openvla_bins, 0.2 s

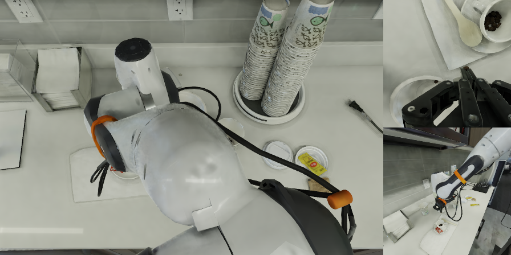R -111 5 902, 0 45 89, -98 -18 9, 7. Camera 893, -1 -45 -89

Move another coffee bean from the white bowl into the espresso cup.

110 140 121 128 120 111 1
